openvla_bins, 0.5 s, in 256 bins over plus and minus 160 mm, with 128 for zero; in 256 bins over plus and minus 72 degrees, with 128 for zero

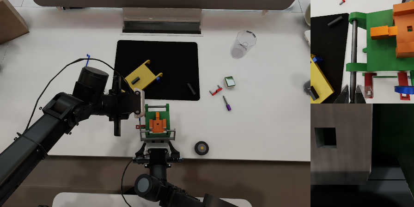R 8 133 725, -1 -81 59, 100 -1 0, 76. L -61 11 628, 65 6 76, 2 99 -10, 6. Camera 756, 0 -35 -94

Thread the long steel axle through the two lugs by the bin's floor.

130 127 128 128 128 129 105 139 127 128 128 128 128 0
